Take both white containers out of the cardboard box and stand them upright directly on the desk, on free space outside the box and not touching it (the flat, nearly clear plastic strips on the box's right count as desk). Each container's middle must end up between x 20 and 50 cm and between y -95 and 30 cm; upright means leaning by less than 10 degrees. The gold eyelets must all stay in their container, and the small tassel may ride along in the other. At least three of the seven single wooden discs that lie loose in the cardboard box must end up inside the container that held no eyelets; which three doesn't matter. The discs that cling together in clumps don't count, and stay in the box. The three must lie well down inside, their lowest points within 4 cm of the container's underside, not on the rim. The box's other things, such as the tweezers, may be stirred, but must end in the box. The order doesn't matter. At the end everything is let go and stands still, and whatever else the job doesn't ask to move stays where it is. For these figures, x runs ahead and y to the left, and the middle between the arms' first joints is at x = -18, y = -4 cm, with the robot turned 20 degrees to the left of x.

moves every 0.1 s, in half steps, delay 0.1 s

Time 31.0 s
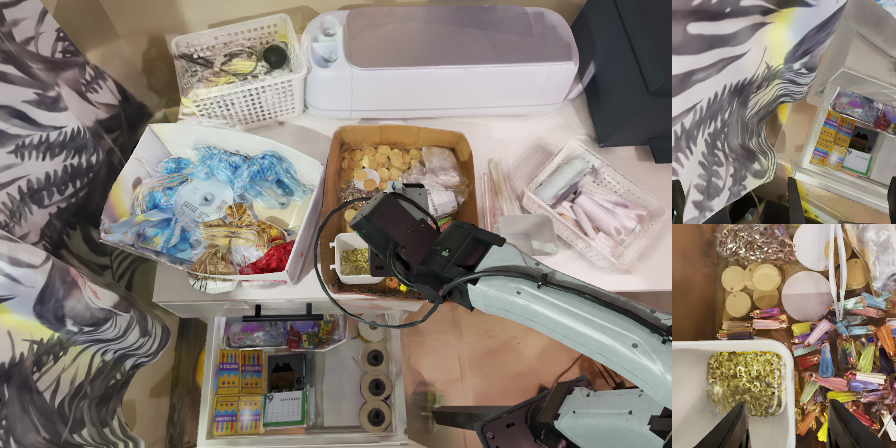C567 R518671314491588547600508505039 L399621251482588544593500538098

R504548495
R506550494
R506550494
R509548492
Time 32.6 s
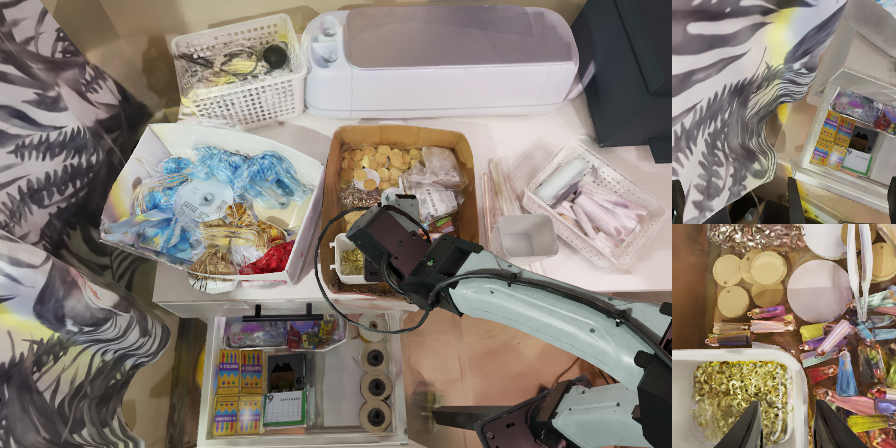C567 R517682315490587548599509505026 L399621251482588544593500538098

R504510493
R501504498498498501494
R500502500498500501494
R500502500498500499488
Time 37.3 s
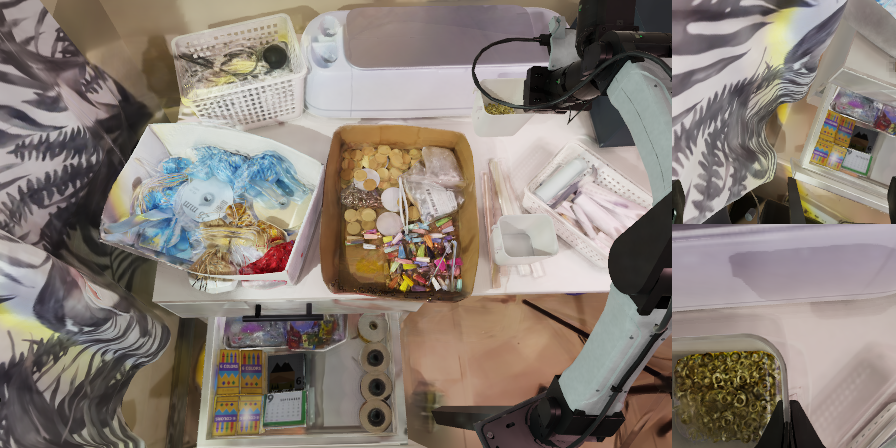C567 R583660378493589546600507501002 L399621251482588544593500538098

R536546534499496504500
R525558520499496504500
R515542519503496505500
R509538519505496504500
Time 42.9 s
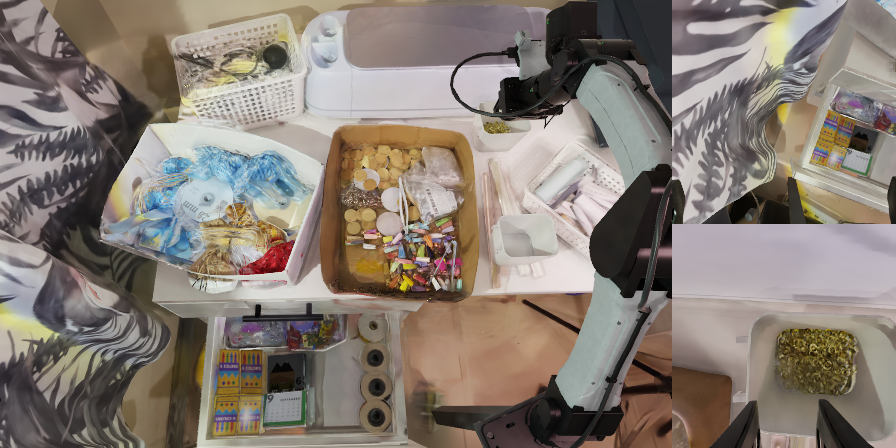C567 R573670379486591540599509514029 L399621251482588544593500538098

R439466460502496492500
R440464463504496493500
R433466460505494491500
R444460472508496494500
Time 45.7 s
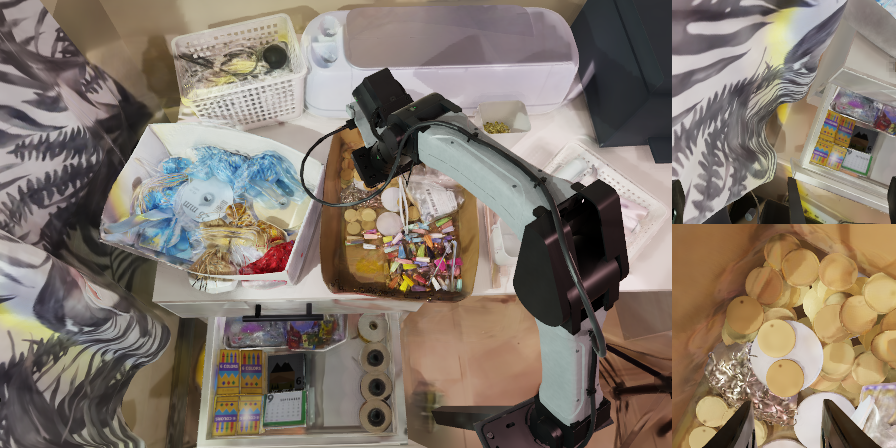C567 R513681353483595526588502548033 L399621251482588544593500538098

R501524496502496492500
R502526494500496492500
R501520496500498492500
R502516494500498492500
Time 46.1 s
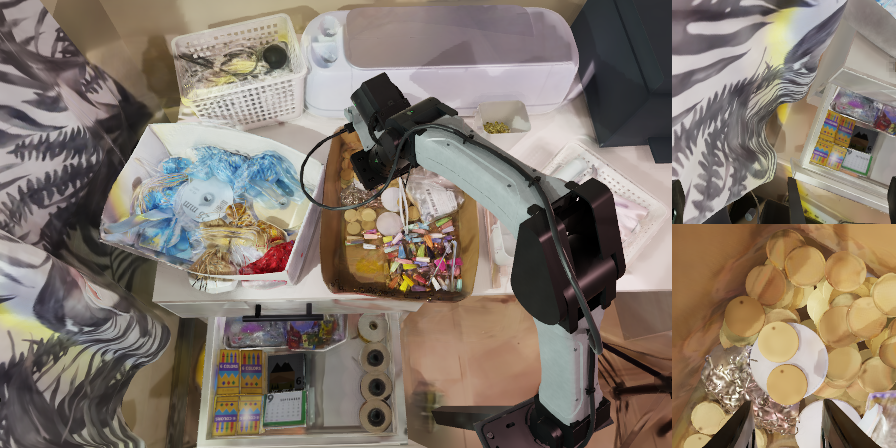C567 R512683353483595526587502549033 L399621251482588544593500538098

R502510494502498492500
R502508494502498494500
R502508494502498494500
R502506492502498494500
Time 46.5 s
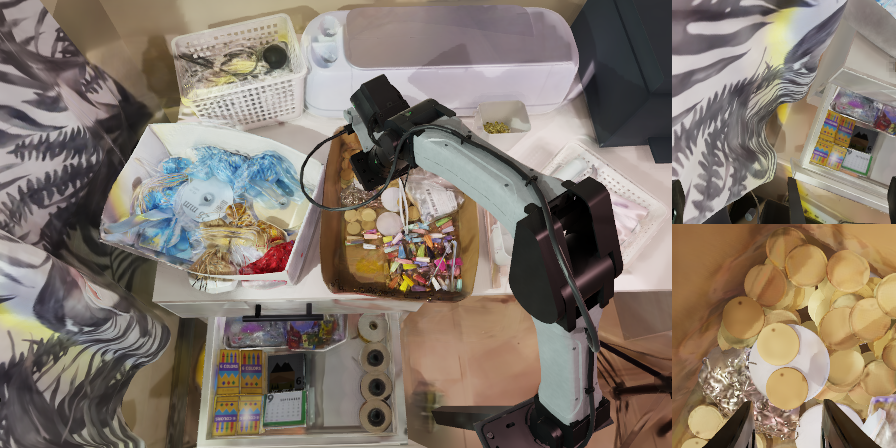C567 R512684353484595525587502549033 L399621251482588544593500538098

R502504494502500494500
hold
hold
R504496501
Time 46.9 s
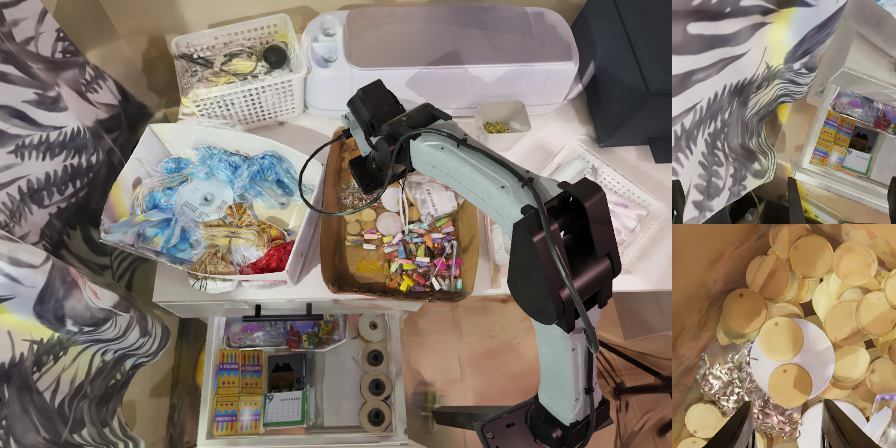C567 R512686352486596525587500550033 L399621251482588544593500538098

R504496501
R502496501
R502496501
R502496501
hold
R500496500
R499496502
R499496502
R499496502
R499496502
R499496502
R499496502
R500496500
R499496502
R499496502
R499508504
R498518506
R498522506
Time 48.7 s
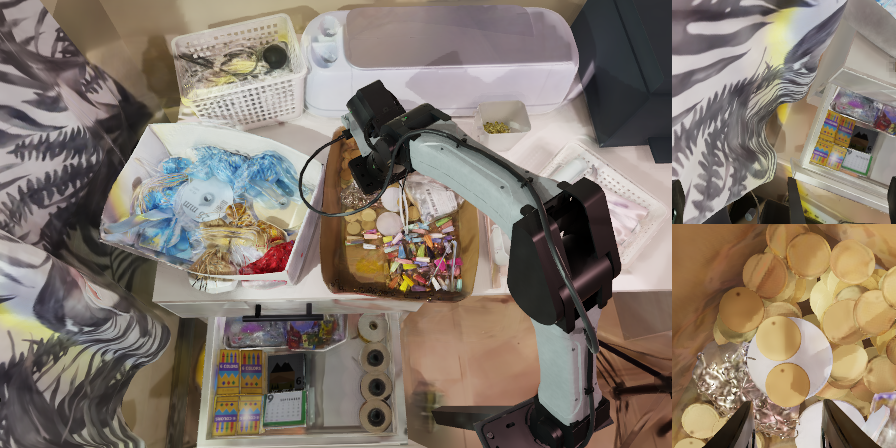C567 R513686352486596526587499550033 L399621251482588544593500538098

R499528504
R500534500
R501538498
R501540498
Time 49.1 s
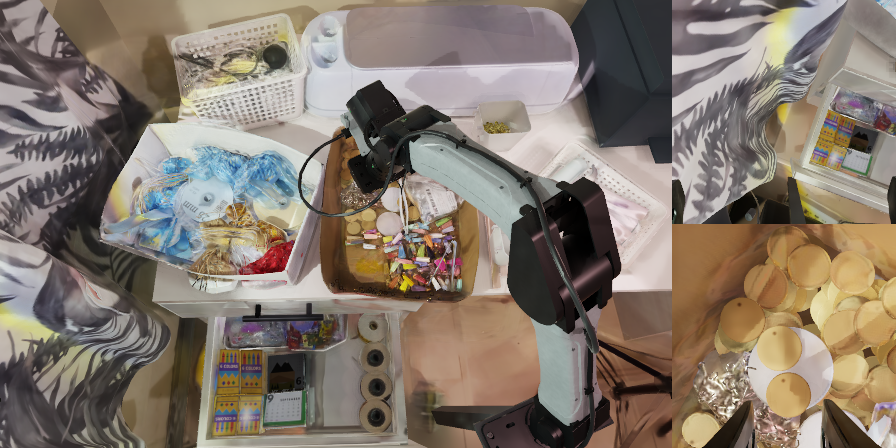C567 R512686353485595528587499550033 L399621251482588544593500538098

R501542498
R501546498
R503546497495498496500
R504544495495498496500
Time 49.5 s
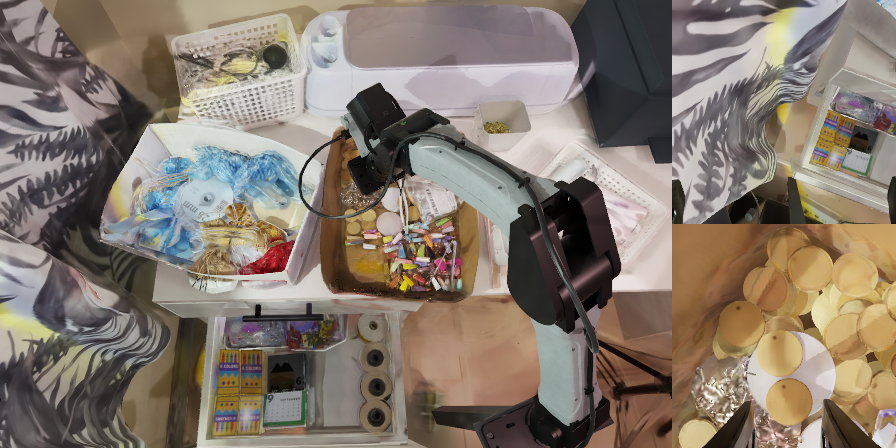C567 R512688353485595529587499550033 L399621251482588544593500538098

R504538495495500496500
R502536494495500496500
R504532495495500496500
R504534495495500496500
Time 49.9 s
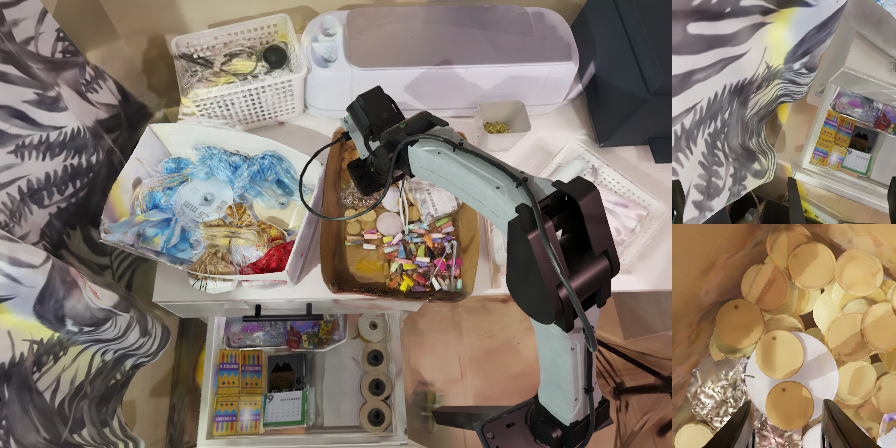C567 R512689353485595528587499550033 L399621251482588544593500538098

R506530495495500496500
R503520497
R501506498
hold
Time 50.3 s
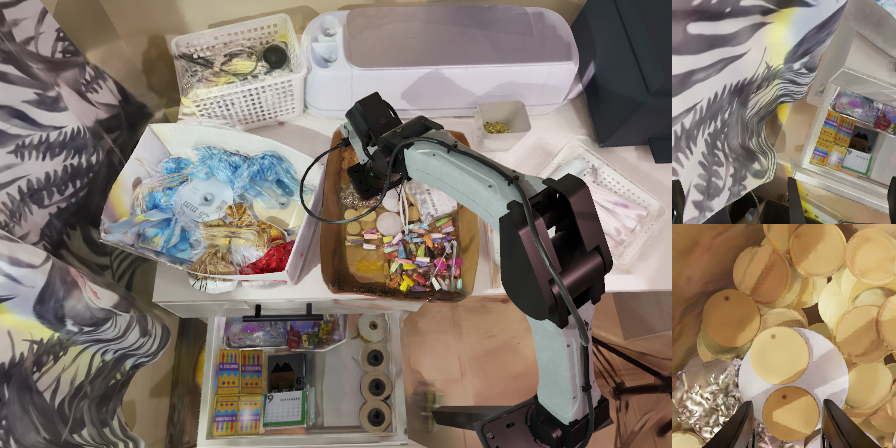C567 R512693353486595526587499550033 L399621251482588544593500538098

hold
R500502500
R502504501
hold
R500504500
R501504498498500499495
R501504498498500499495
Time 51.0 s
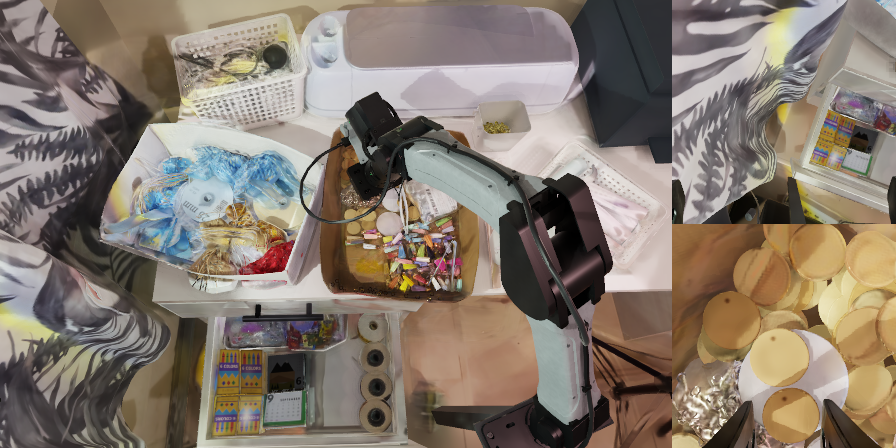C567 R512693353486595527587499550033 L399621251482588544593500538098

R501504498498500499494
R501504498498498499494
R501504498498498499494
R501504498498500499494
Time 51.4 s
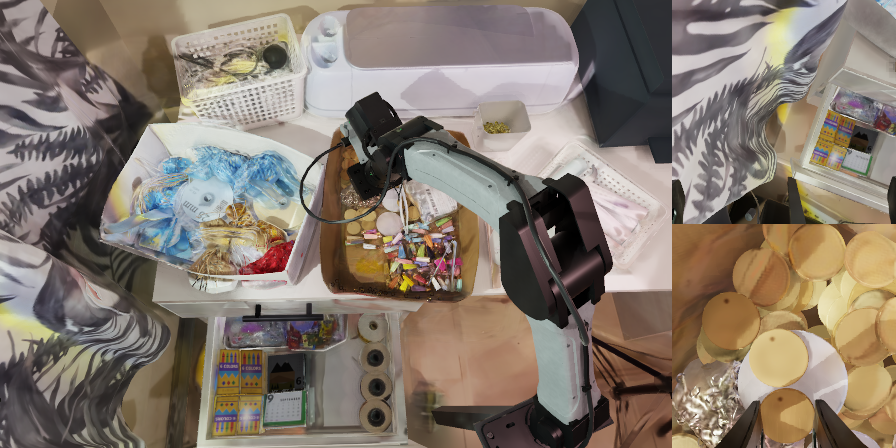C567 R512693353486595527587499550026 L399621251482588544593500538098

R499502498498500499495
R499504498498500499495
R501502498498500499507
hold
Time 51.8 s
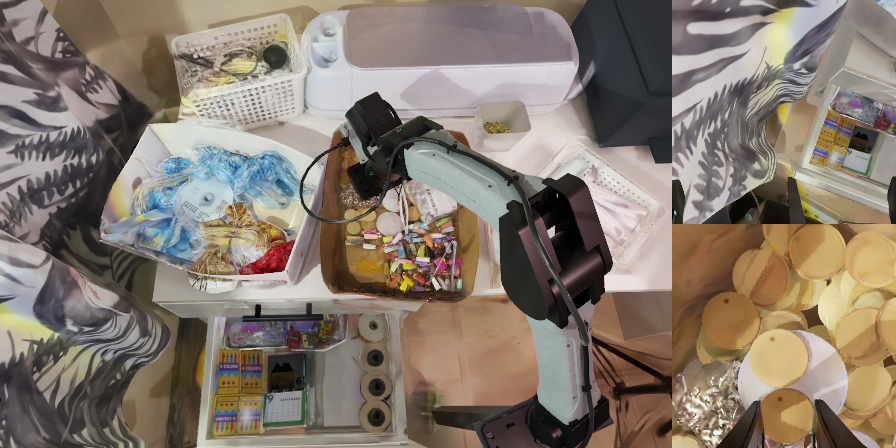C567 R512693353486595527587499550025 L399621251482588544593500538098

hold
hold
R501480498
R501458498
R501414496498502499500
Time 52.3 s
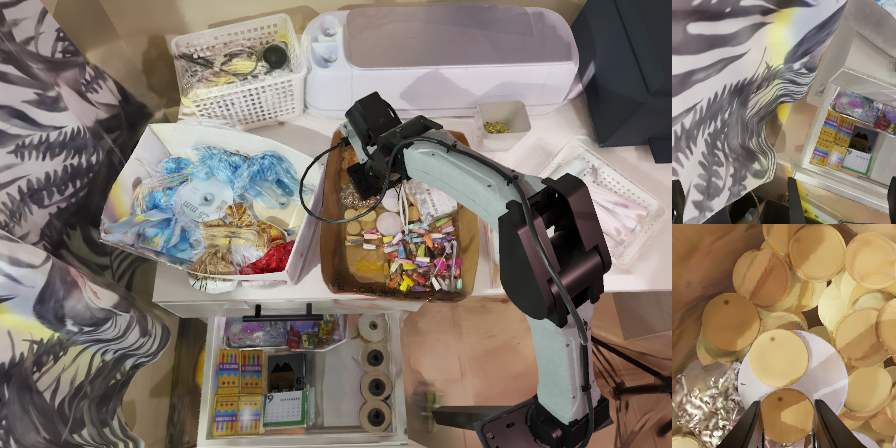C567 R512693353486596526587499550025 L399621251482588544593500538098

R502370499498506499500
R529350486496510501500
R562352467494514500500
R593398441487516496500
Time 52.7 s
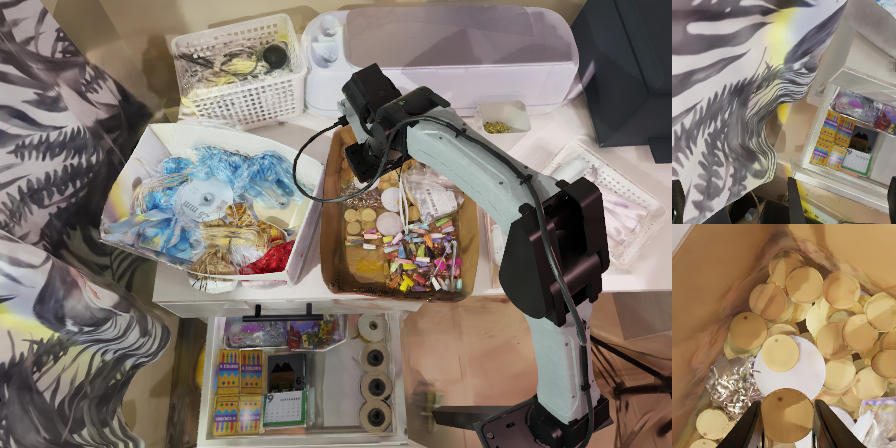C567 R512680354487596525587499549025 L399621251482588544593500538098

R604412440490518499500
R597426442495516503500
R591442442497514503500
R585452447499512504500
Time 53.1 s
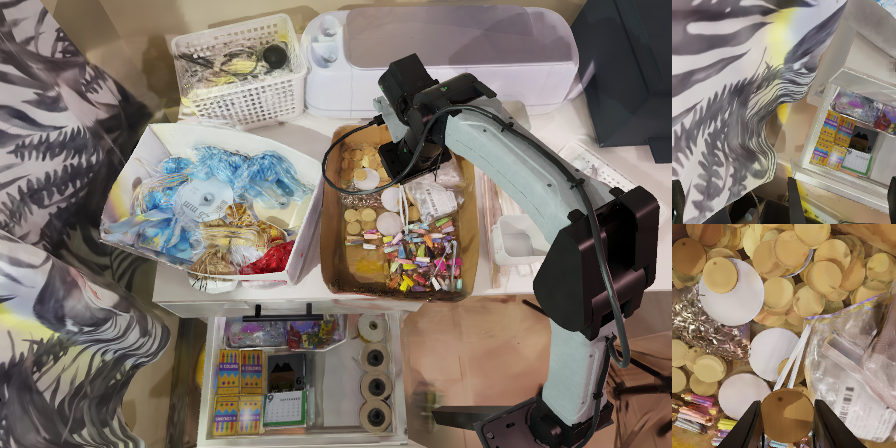C567 R527673347493598518591498542025 L399621251482588544593500538098

R582456450501512504500
R579456453503510505500
R579454455505508506500
R576456458504506507500
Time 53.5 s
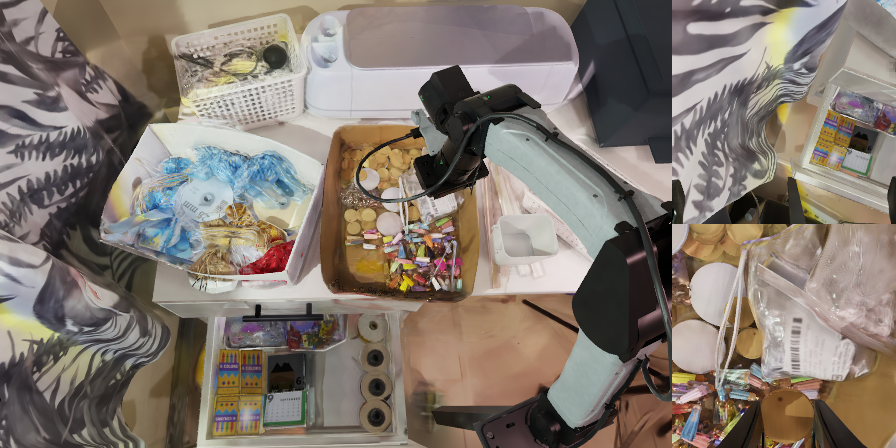C567 R542674339497599512594498534025 L399621251482588544593500538098

R576458458504506507500
R576460456505506506500
R575464454505506506500
R575464452505504506500
